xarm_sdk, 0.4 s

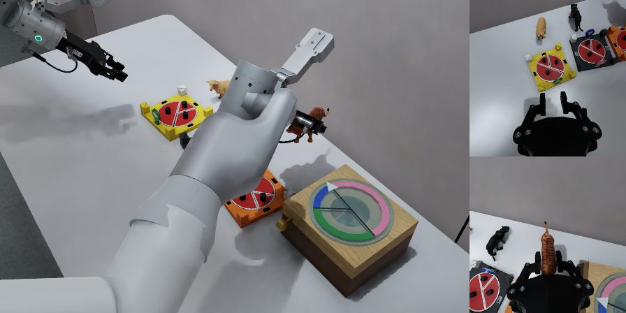R 697 -56 144, 71 21 -67, 29 -96 0, 26. L 479 282 152, 68 -19 -71, -27 -96 0, 25. Camera 203 -529 717, 41 58 -70, 82 -57 0
right.set_servo_cartesian([696.9, -56.2, 143.8, -180.0, -48.0, 16.8])
right.set_gripper_position(309)
left.set_servo_cartesian([479.1, 281.9, 152.4, 179.8, -44.8, -15.4])
left.set_gripper_position(305)

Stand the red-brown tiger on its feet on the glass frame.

right.set_servo_cartesian([674.0, -113.1, 159.0, -179.9, -48.0, 11.1])
right.set_gripper_position(0)
left.set_servo_cartesian([479.1, 281.8, 152.5, 179.8, -44.8, -15.5])
left.set_gripper_position(314)
